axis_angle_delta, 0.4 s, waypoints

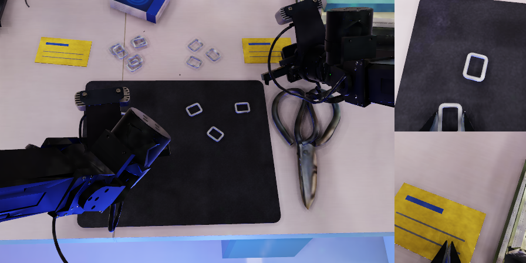R 507 -222 13, 67 28 -69, 38 -93 0, 0. L 335 76 14, 63 7 -77, 11 -99 0, 19. Camera 4 -7 703, 46 -7 -89, -4 -100 5

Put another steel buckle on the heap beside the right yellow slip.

right position: -0.6 -0.1 -0.8; rotation: -0.26 0.97 -0.06 1.8
left position: 0.5 -0.6 1.8; rotation: 0.14 0.15 -0.98 3.7; gripper: 0.0
